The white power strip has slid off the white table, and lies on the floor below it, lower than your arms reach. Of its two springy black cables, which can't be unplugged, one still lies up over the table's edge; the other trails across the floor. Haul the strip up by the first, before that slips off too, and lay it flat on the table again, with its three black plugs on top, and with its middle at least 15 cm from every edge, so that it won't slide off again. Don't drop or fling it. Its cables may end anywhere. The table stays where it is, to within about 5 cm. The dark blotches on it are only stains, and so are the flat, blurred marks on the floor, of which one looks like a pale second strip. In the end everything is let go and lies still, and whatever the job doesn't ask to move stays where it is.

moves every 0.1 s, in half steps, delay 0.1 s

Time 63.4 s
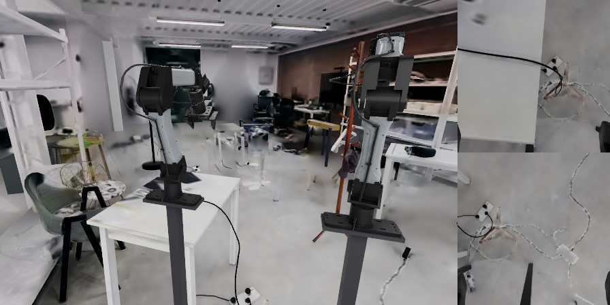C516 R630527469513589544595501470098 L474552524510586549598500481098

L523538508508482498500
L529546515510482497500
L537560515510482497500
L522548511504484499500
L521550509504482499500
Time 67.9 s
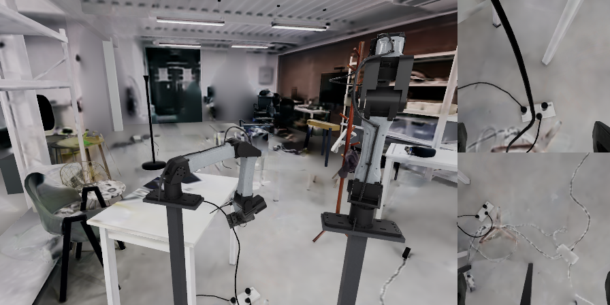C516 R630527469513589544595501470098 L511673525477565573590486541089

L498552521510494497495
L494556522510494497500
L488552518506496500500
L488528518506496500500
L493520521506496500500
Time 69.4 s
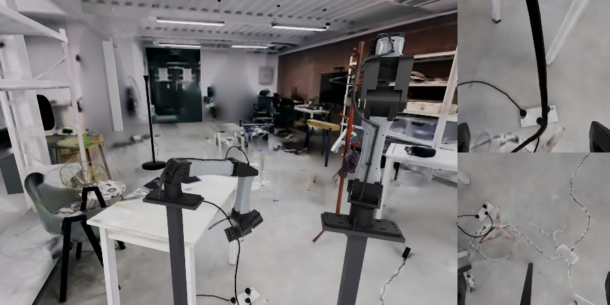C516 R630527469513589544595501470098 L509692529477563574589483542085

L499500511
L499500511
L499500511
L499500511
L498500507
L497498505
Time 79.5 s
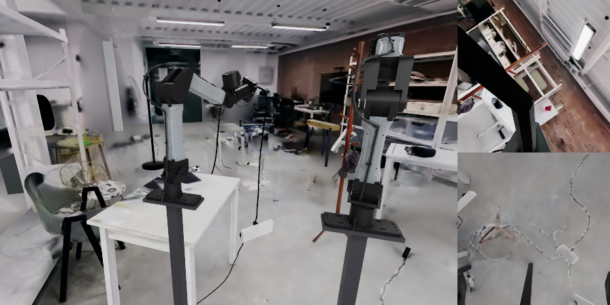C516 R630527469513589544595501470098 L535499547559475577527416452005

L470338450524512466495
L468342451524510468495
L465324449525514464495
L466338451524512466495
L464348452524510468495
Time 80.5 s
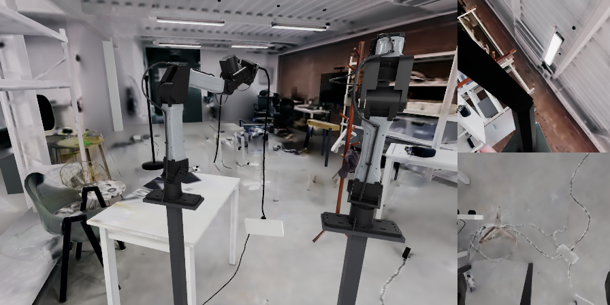C516 R630527469513589544595501470098 L535476545560461569511418444005

L462328452525516464495
L462352452523514469495
L465330448523518464495
L467362449519514470495
L466342445522518467495
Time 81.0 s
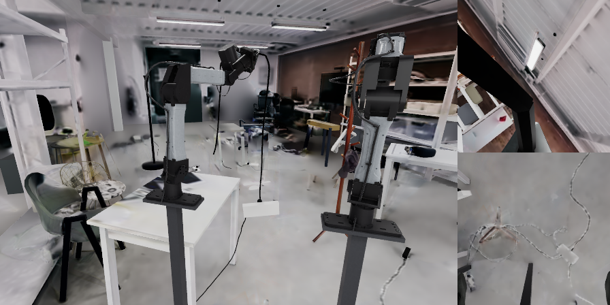C516 R630527469513589544595501470098 L534459544559450563499421439005

L465368448519514472495
L462346444522518467495
L460372447519514472495
L459362443521516469495
L457356441521516469495
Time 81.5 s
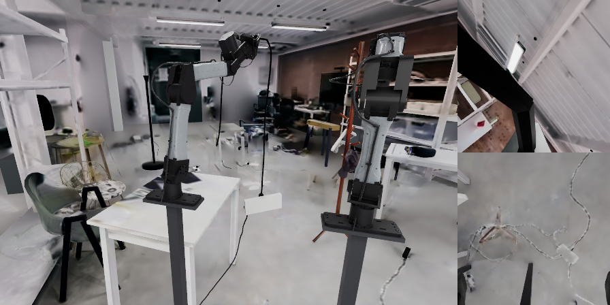C516 R630527469513589544595501470098 L534445543557441557488425435005

L458376445519512472495
L454402446516510477495
L456426452514506482495
L461438457510506485495
L462442459510504485495
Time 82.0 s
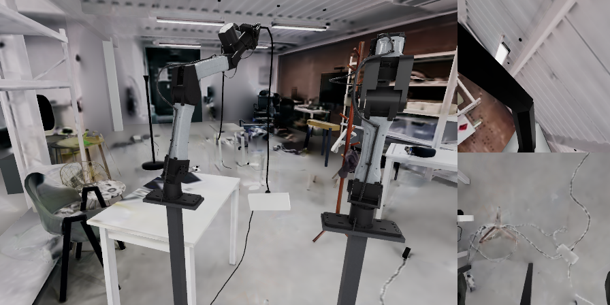C516 R630527469513589544595501470098 L534437541557437553481428434005

L459438457512504482495
L460442459510502485495
L466454466509502487495
L475468476506500492495
L480476479505500495495
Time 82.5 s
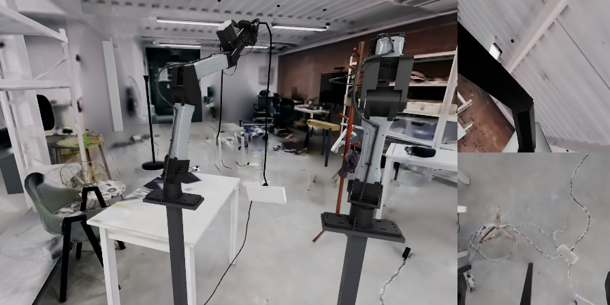C516 R630527469513589544595501470098 L532432539555433550477430432005

L481478478505500496495
L484480481
L490488488
L497496497
L505504503
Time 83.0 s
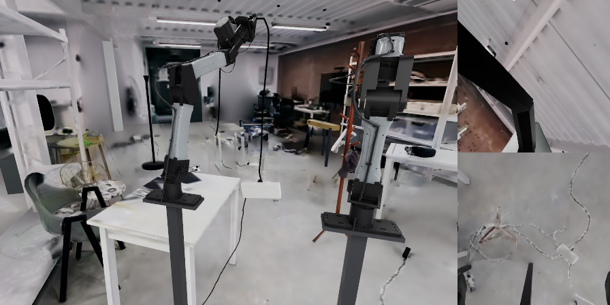C516 R630527469513589544595501470098 L529428536553430548475433430005

L506508507
L508508506
L506508507
L506508507
L506508507
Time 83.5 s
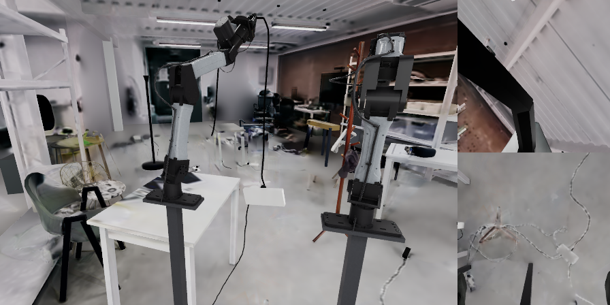C516 R630527469513589544595501470098 L529428536553430548475433430005

L506508507
L506508507
L506508507
L506508507
L506506507
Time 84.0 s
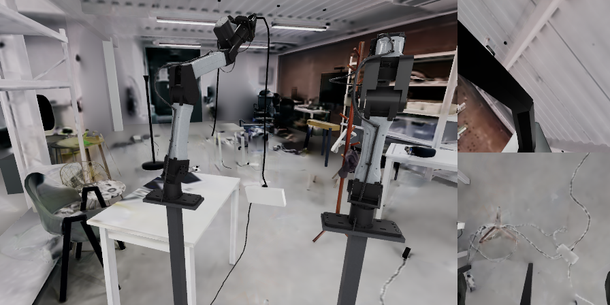C516 R630527469513589544595501470098 L529428535553430548475433430005

L504506507
L504506505
L504506505
L504506505
L504506505
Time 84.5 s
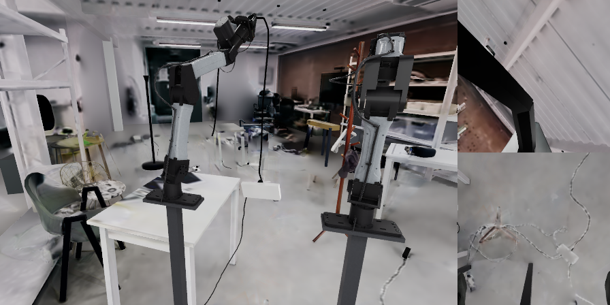C516 R630527469513589544595501470098 L529428535553430548475433430005

L504506505
L504506505
L504506505
L504506505
L504506505
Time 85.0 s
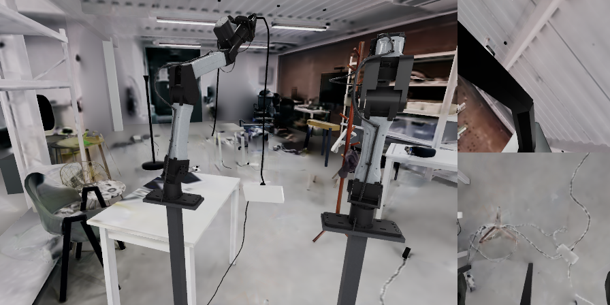C516 R630527469513589544595501470098 L529428535553430548475433430005

L504506505
L504506505
L504506505
L504504505
L504506505
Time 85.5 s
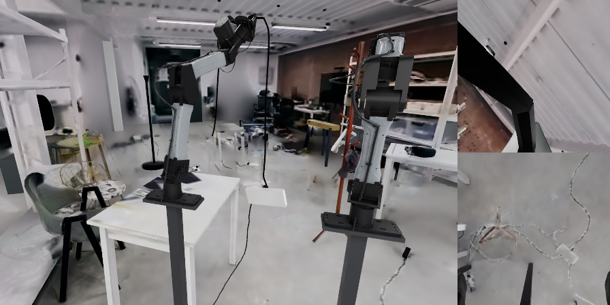C516 R630527469513589544595501470098 L529428535553430548475433430005

L503504503
hold
hold
hold
hold
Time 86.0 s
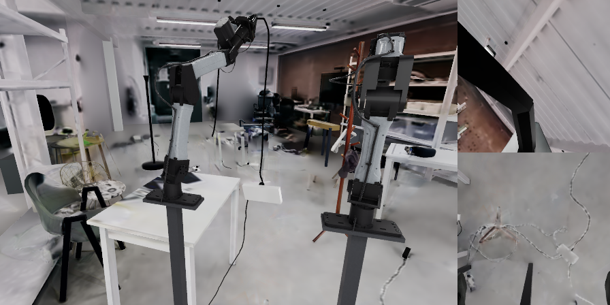C516 R630527469513589544595501470098 L529429536553430548475433430005

hold
hold
hold
hold
hold
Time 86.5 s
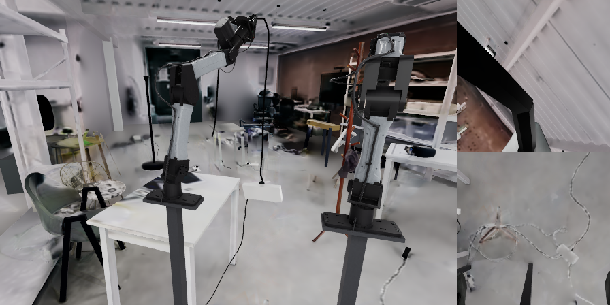C516 R630527469513589544595501470098 L529429536553430548475433430005

hold
hold
hold
hold
hold
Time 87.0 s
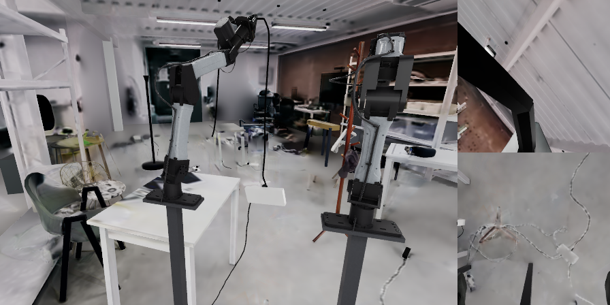C516 R630527469513589544595501470098 L529429536553430548475433430005

hold
hold
hold
hold
hold
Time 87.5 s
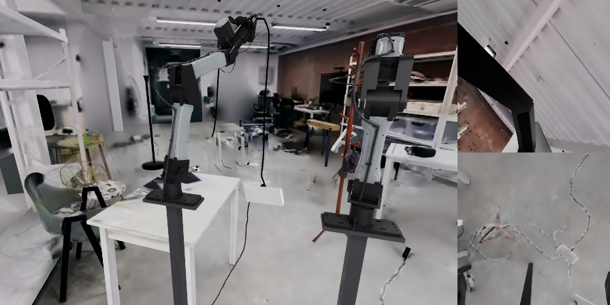C516 R630527469513589544595501470098 L529429536553430548475433430005

hold
hold
hold
hold
hold
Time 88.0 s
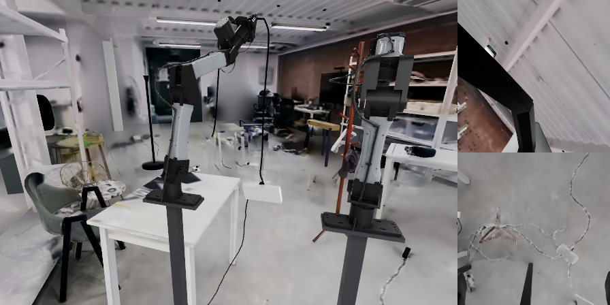C516 R630527469513589544595501470098 L529429536553430548475433430005

hold
hold
hold
hold
hold
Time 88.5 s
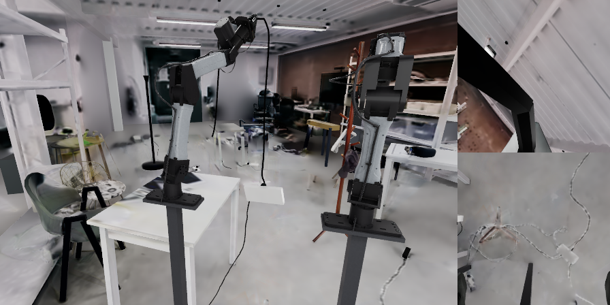C516 R630527469513589544595501470098 L529429536553430548475433430005

hold
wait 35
L483500498
L466500497
L442496493
L418476473505504496495
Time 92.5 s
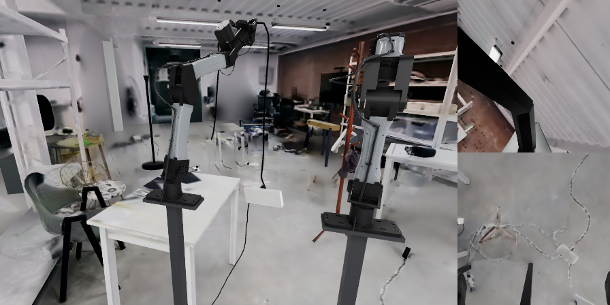C516 R630527469513589544595501470098 L529435542554435553479428433005

L397458452510506493495
L388450440512506490495
L412454444512506492495
L418464452509506493495
L419478462507504496495
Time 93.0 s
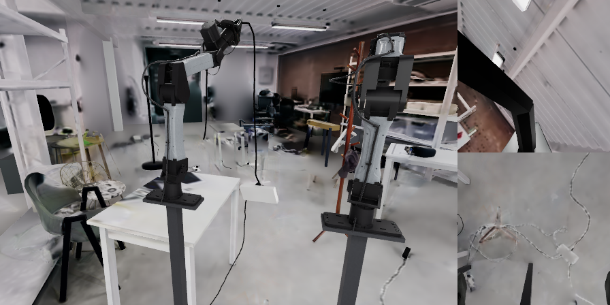C516 R630527469513589544595501470098 L511431538552433552479430431005

L421486468506502498495
L418482465508500498495
L412478460508498498495
L417478461508496498495
L417482461508492498495
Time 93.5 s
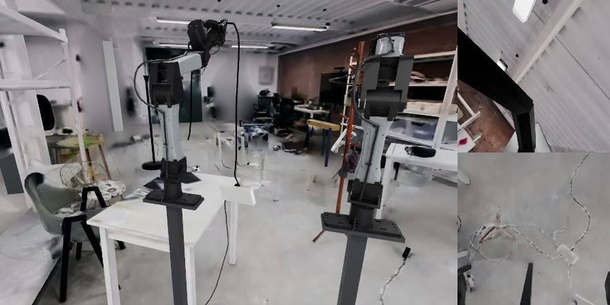C516 R630527469513589544595501470098 L494432539549433555484430430005

L416486465508490500495
L422488472506488500495
L422490474506484500495
L421494476506480500495
L423494478506480500495
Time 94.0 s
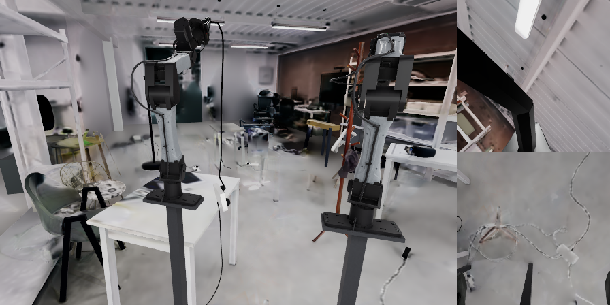C516 R630527469513589544595501470098 L474432537542432561495432427005

L421494478507476502495
L418494481507472502495
L431494482507474502495
L429494482507470502495
L423496484507464504495
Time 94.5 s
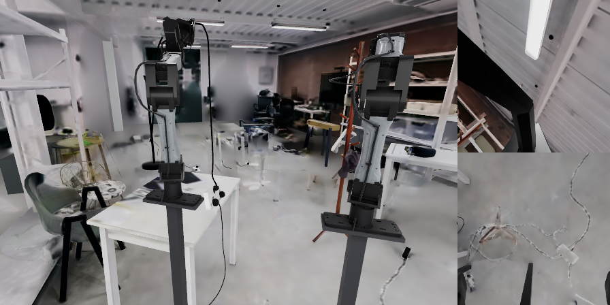C516 R630527469513589544595501470098 L460433537532433566508432427005

L439494484507470502495
L437492484507466504495
L427494485507460504495
L411496487507452504495
L409498488507448504495
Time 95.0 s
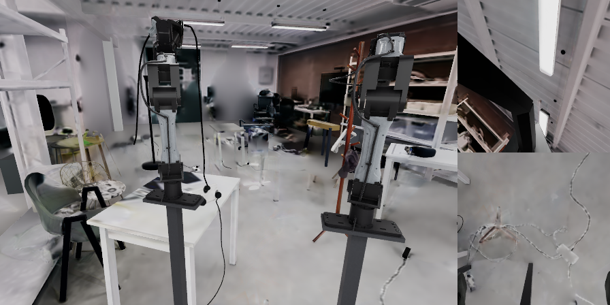C516 R630527469513589544595501470098 L446434538519433571528434430005

L412498489507446504495
L412498491507446504495
L412498491505446505495
L412502495505444505495
L411506500504444505495
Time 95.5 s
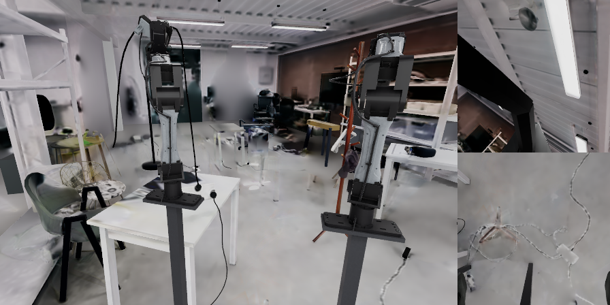C516 R630527469513589544595501470098 L430435537499431573551437441005

L409512509502444506495
L413514509499448504495
L421512507499452504495
L446504500501464504495
L453500496504468505495
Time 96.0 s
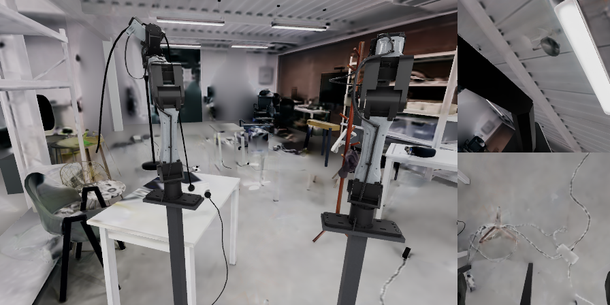C516 R630527469513589544595501470098 L416438539481432571567438459005

L457496495504472505495
L461496494504474505495
L465496495503478503495
L469492494504480505495
L471490492504480505495
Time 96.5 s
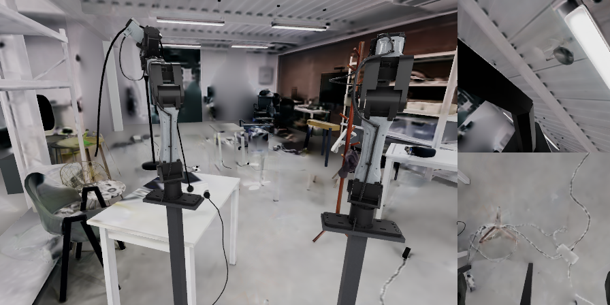C516 R630527469513589544595501470098 L410439540473433569573439468005

L476490490504484505495
L478486489505484505495
L480484487505484505495
L478484487505484505495
L482484486505488505495
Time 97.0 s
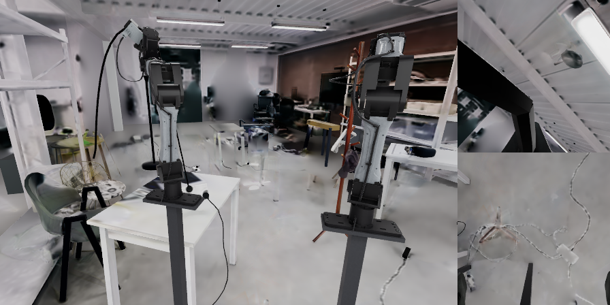C516 R630527469513589544595501470098 L406441541468433567575439475005

L489480484507490504495
L496478485507492504495
L496478485507494504495
L498478486505496505495
L498478486505496505495
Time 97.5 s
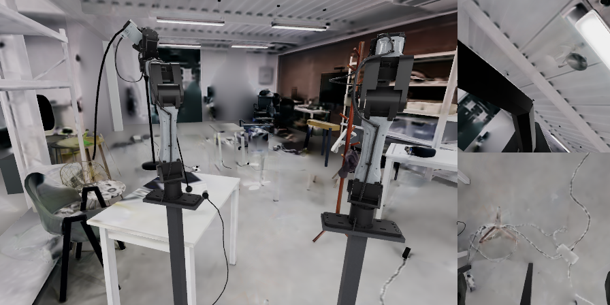C516 R630527469513589544595501470098 L405441541467433566576439477005

L498480486505496505495
L501482487505498505495
L502488491
L501494498
hold
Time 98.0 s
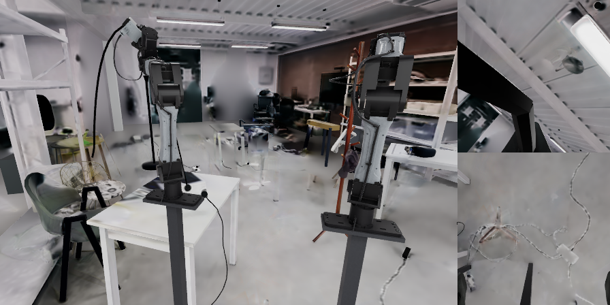C516 R630527469513589544595501470098 L405438539467430564578442476005

hold
hold
hold
hold
hold
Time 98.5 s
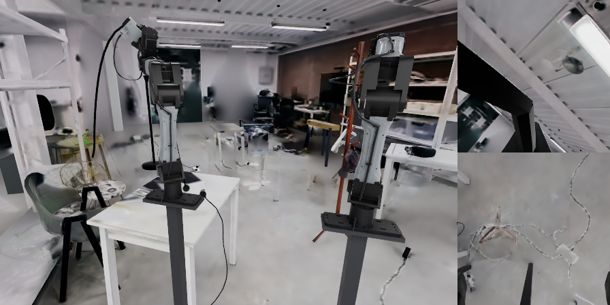C516 R630527469513589544595501470098 L405438539467431564578442476005

hold
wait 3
L489510505498498501495
L478518510
L467528517496496499495
L461538523493496498495
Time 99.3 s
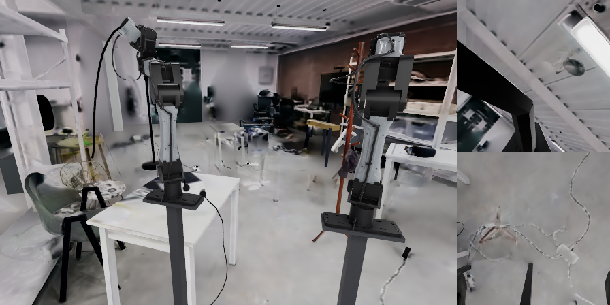C516 R630527469513589544595501470098 L402439539466430563579442478005

L454548529493494498495
L449556533491494498495
L442566539489494497495
L438574544486492495495
L441572556486492494495
